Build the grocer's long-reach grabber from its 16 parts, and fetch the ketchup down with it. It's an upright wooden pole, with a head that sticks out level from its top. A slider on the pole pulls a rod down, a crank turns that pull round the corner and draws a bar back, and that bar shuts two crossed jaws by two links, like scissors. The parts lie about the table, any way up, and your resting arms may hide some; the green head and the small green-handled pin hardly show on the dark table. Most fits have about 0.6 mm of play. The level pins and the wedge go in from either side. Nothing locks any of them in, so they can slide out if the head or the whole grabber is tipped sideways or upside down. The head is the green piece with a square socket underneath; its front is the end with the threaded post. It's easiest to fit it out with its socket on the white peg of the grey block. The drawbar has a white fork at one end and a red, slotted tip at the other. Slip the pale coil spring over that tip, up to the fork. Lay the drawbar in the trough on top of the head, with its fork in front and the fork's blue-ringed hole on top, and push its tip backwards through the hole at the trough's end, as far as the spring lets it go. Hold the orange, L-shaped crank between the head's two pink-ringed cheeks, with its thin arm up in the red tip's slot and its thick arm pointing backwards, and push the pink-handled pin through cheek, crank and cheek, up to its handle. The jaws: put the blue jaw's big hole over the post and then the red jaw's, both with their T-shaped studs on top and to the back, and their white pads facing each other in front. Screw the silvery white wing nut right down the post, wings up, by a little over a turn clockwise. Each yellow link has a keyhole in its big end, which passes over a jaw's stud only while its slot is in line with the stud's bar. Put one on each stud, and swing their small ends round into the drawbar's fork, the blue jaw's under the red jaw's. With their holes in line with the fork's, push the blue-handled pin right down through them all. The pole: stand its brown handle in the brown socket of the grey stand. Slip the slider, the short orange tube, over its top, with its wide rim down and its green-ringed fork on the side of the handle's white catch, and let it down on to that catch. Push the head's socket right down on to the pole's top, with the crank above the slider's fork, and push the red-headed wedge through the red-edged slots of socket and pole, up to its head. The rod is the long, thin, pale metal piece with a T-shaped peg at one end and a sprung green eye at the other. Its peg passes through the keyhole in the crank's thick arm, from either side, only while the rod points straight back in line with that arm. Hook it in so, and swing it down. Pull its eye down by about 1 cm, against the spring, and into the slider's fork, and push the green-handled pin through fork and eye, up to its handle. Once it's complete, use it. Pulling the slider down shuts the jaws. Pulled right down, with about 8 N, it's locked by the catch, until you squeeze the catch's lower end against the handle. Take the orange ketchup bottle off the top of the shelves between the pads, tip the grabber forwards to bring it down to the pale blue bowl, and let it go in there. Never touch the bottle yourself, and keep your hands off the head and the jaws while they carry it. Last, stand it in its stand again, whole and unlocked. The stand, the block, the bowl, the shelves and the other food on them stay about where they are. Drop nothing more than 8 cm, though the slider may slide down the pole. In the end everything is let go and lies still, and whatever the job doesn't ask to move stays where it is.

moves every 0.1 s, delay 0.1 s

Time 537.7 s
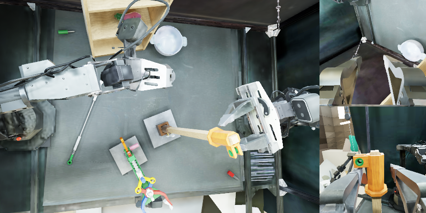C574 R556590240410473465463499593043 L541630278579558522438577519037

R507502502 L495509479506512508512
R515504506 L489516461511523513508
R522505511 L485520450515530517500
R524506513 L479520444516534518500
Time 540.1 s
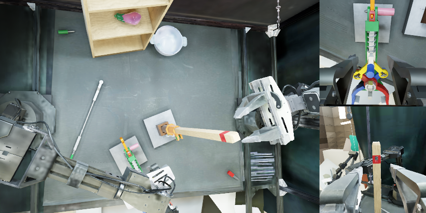C574 R567593244411473464463499593043 L531674206498600501588501548049

L502494499
L502494499
L502494499
L502494499
L502494499
L502495500
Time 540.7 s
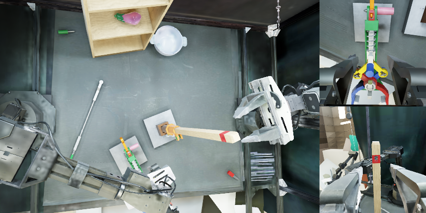C574 R567593244410473464463499593043 L531674206498600501588501548049

L501496500
L501498501
L501497501
L501497501
L501497501
L500498500
hold
L501498501
L501498501
hold
L501498501
L499505500
L498513500
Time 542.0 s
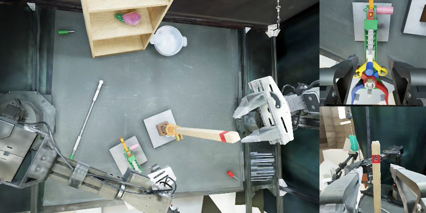C574 R566593244410473464463499593043 L532673206499600500588501548049

L496524500501500500500
L494530501
L494528500
L495526500
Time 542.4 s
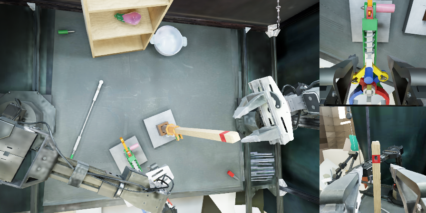C574 R566593244410473464463499593043 L532680206501600500588499547049

L495521501
L495517501
L495512501
L495510501
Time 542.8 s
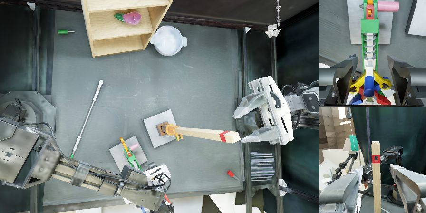C574 R566593244410473464463499593043 L532685205501600500588499547049

L495507501
L495507501
L495507501
L495506501
L496504501
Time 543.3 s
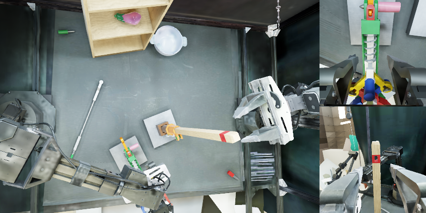C574 R566593244410473464463499593043 L531686206500600500588500547049

L498502500
L498502500
L499502501
L499502501
L498502500
L498502500
L498501500
hold
L499502501
L499502501
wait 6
L500500499501500500464
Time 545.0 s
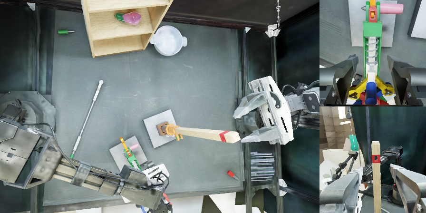C574 R566593244410473464463499593043 L531687206499600501588500547049

L500500500501500500464
L499500500501500500477
L501499500500500499489
L500499499500500500489
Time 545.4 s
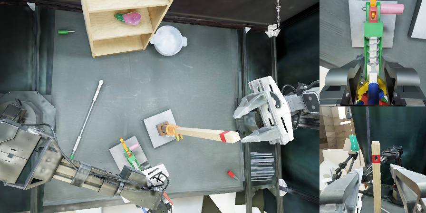C574 R566593244410473464463499593043 L530687206499600502588500547025

L500499500500500500489
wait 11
L500497499
L500496499
L500494497500494499490
L499493495500490499490
L498494492499484500490
L498494488499480499490
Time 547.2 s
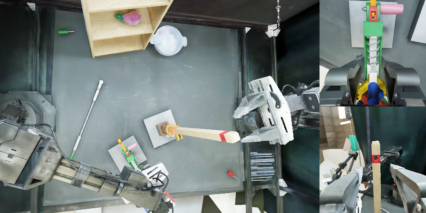C574 R566593244410473464463499593043 L530687206499600503584500555025

L498494485498478498490
L497494483498479498490
L496494481498480498490
L496494480498479498490
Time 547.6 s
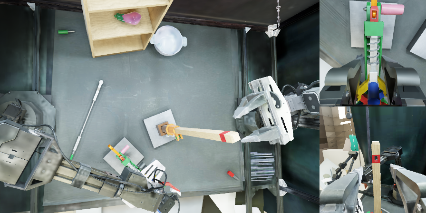C574 R566593244410473464463499593043 L529687206498600504565499576026

L495494480498479498490
L494495480498480498490
L493495480497480498490
L492495481497480499490
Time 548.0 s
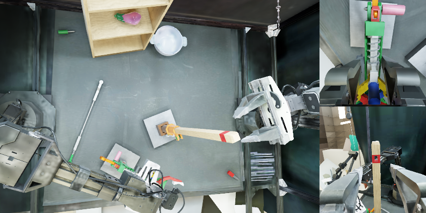C574 R566593244410473464463499593043 L527687204498600504544497590026

L492494483497484499490
L492494484497487499490
L494495487497493499490
L494495488498497499490
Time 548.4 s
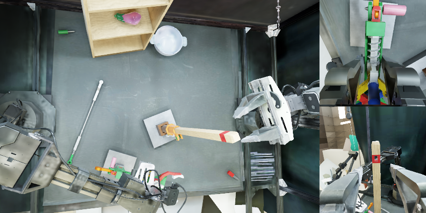C574 R566593244410473464463499593043 L526687201498600504522497597026

L495495488
L495495488
L495495488497501499490
L495495489497501499490
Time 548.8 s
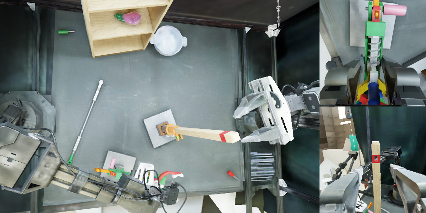C574 R566593244410473464463499593043 L526687201498600504520497598026

L495495488497501499490
L495495488
L495495489
L495495488497501499490
L495495488
L495495488
L495495488
L495495489497501499490
L495495488
L496495489
L494494487
L493494485
L492494482
L490493479
L491493480
L492493482
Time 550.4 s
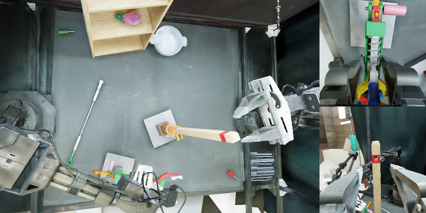C574 R566593244410473464463499593043 L525687199498600503520497598026

L494493486
L496493489
L498494492
L499494495
L501494498
L502495500
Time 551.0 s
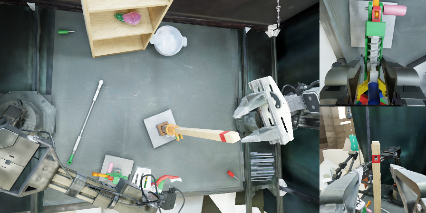C574 R566593244410473464463499593043 L524687198498600503520497598026

L502495499
L502495499
L502495499
L502495499
L502495499
L502495499
L502495499
L502495499
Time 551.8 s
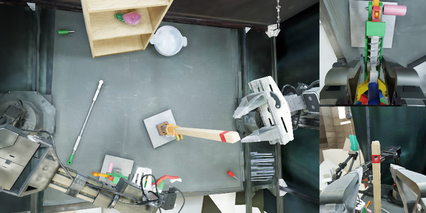C574 R566593244410473464463499593043 L524687198497600502521498598026

L501495499
L501496500
L501496499
L501496499
L501497499
L501497499
L501497499
L501497500
L501497500
hold
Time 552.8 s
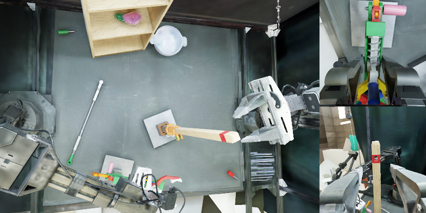C574 R566593244410473464463499593043 L524686198498600501521499598026

hold
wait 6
R506488496501498505500 L500496500
R512477491503496509500 L501492500
R524459482505493516500 L500485500
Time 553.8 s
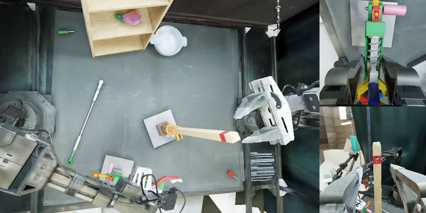C574 R567592243412472463462498592043 L524685198498600501521499598025

R534444477506491521500 L501480500
R543438473507489524500 L501478500
R547438473508489525500 L501478500
R550443474508490525500 L500477500
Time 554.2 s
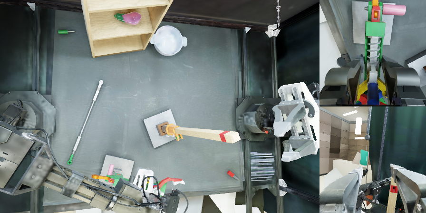C574 R579575235425455451454481587043 L524679198499600501521500598025

R553446475508490526500 L500477500
R557451475508490526500 L501479499501495500490
R559454475508490526500 L501482499501492500490
R561462476506487528500 L501485498501487501490
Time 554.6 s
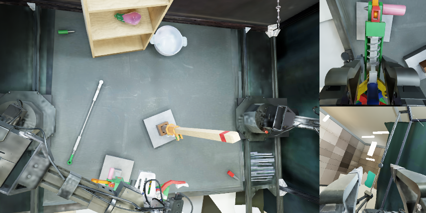C574 R598557226449441437453458578043 L524671197499600500518501598025

R561468477504484529500 L501486497501483500490
R541485484495480526500 L502486496501478500490
R520499490488475522500 L502485495500474500490
R483522497482477508500 L502482494500468501490
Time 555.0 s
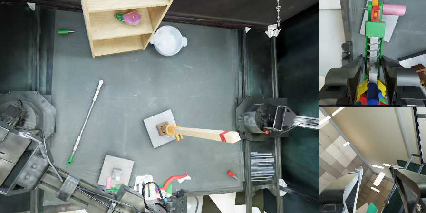C574 R617547218485430430458441569043 L525665195501600498494502600025

R456537501480481497500 L502480493500463501490
R443547498481487489500 L503480493500460502490
R442552494484491486500 L504482494500458502490
R447555488487494483500 L506488497501458503490
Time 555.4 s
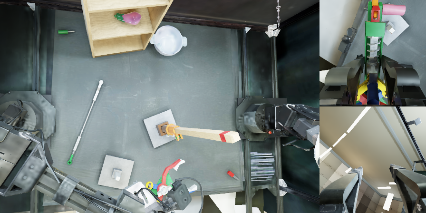C574 R604559218497416446443457570043 L525656192503600495448506585025

R451557484490496482500 L507493499501458504490
R456559480492497482500 L509500504501457505490
R460561478494498482500 L511504507502457505490
R465563476495500483500 L515510513503456505490
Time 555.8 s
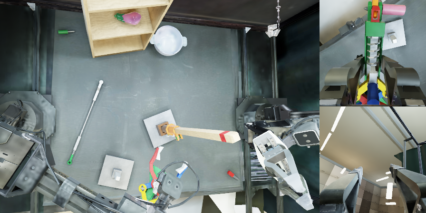C574 R586579212481412456433479571043 L526650191504600494411507545025

R468565475497501483500 L518513518504456505490
R472566474499502483500 L519517521504457505490
R476566474500503483500 L519519523504457505490
R480565475501504484500 L516519520504466505490
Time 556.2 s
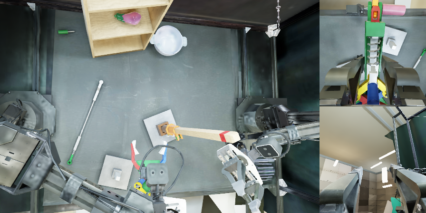C574 R575599205464416459432494573043 L530650194504600496400504499025

R483563476503505485500 L513519517505474505490
R485560479504505487500 L508516512504486504490
R487557481504506488500 L505514508504494504490
R487555484505507490500 L503512507504497504490
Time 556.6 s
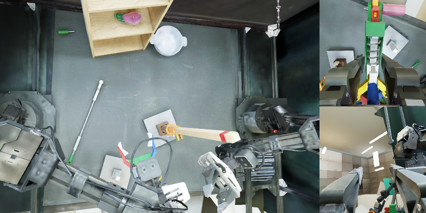C574 R566624196445427460437505578043 L534652198503600497406502466025

R487553486506507490500 L503513507503498504490
R483552490507509491500 L503511506503498503490
R480549492507510493500 L503511507503498503490
R479540495506509495500 L503511507503498503490
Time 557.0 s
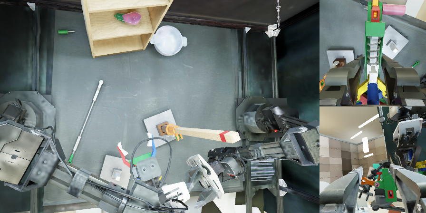C574 R560644192431438461447506585043 L534653198503600498406502465025

R480533498505509496500 L502511507503498504490
R483527500504508497500 L502512507504498504490
R485525500504507498500 L502511507503498504490
R486524499504506498500 L503511507503499503490
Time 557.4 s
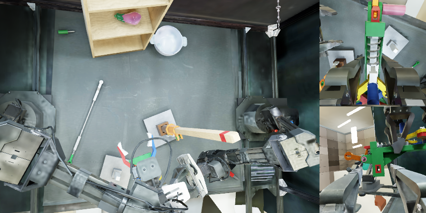C574 R553657192424445466457503590043 L534653198503600497406502465025

R487524499504506498500 L503511506503499503490
R490519499503505499500 L503511507503498503490
R493513499502504499500 L502511507503498504490
R497503497 L503512507503499504490
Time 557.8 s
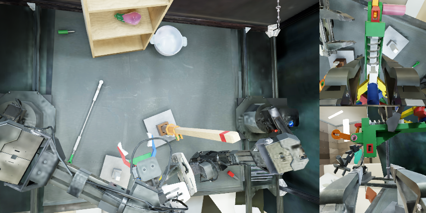C574 R547667193419450470465500594043 L534653198503600497406502465025

R500497496 L502511507503499504490
R502494496 L502511507504498504490
R503493496 L502511507504498504490
R503492497 L503511506503499503490
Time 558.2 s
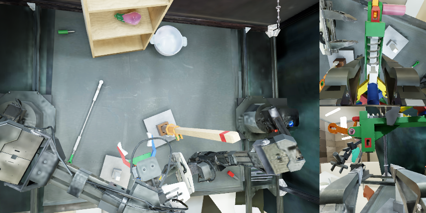C574 R546670193418451471467500594043 L534653198503600498406502465025

R503493496 L503512506503499503490
R503493496 L503512506503499503490
R503493496 L503511507503498503490
R502493497 L502511506503498504490
